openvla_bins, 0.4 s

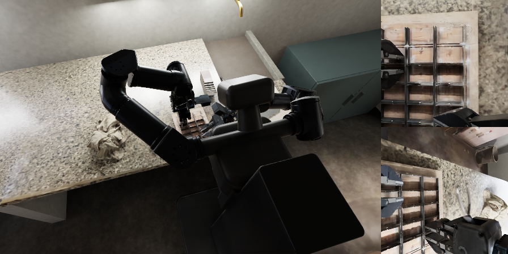R 72 29 1005, -74 53 41, -28 -81 52, 19. L -36 -19 1039, -1 52 85, 29 82 -50, 16. Camera 904, 0 -53 -85

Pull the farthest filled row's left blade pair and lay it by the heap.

128 128 128 127 128 128 44 128 129 128 128 128 128 39
